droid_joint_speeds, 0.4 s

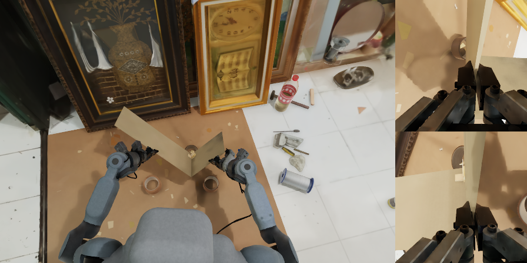R joints -51 64 9 93 113 -39 51, 509 -92 223, 39 50 -77, -35 -69 -63, 3. L joints 55 -57 -18 -101 -118 32 -55, 527 179 277, 51 -39 -76, 45 -64 63, 3. Camera -3 -45 1584, 45 2 -89, 5 -100 1

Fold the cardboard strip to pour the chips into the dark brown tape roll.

[0.27, -0.13, -0.24, -0.12, 0.35, 0.14, 0.16, 1.00, -0.29, 0.15, 0.24, 0.16, -0.31, -0.11, -0.12, 1.00]
